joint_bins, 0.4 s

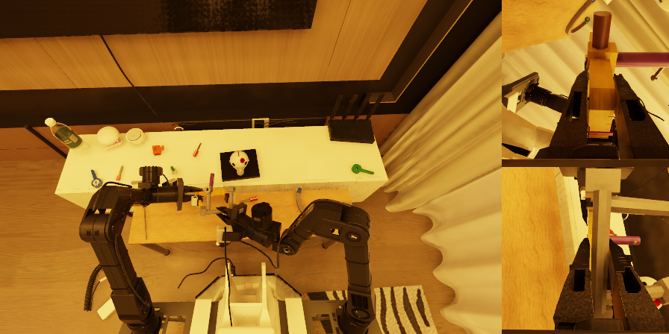R joints 66 105 -41 -62 -14 -71, 267 84 201, 52 79 -32, 69 -16 71, 13. L joints -1 96 -52 -7 -65 -67, 355 170 136, 16 -92 -35, 69 -15 71, 18. Camera 34 -14 982, 45 0 -89, -1 -100 0

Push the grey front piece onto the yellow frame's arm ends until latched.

126 131 125 128 130 128 0 128 128 128 128 128 128 0
